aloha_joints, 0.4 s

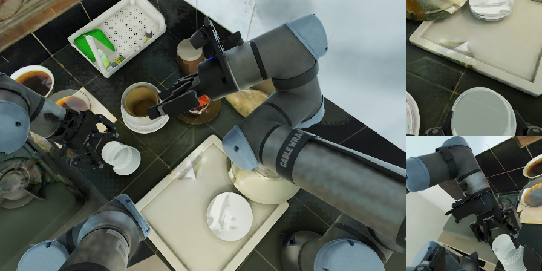R joints -48 -89 -127 -5 143 7, 312 89 331, -20 89 -40, 78 -11 -62, 88. L joints -54 -69 -135 -95 70 151, 270 225 138, -17 -54 -83, -94 33 -3, 65. Camera 74 -5 759, 38 -1 -93, 0 -100 1
[-0.941, -1.201, -2.355, -1.656, 1.227, 2.628, 0.75, -0.835, -1.547, -2.222, -0.091, 2.491, 0.130, 1.00]

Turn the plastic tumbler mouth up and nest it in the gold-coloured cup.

[-0.907, -1.573, -1.971, -2.382, 1.096, 3.269, 0.29, -0.835, -1.547, -2.222, -0.091, 2.491, 0.130, 1.00]
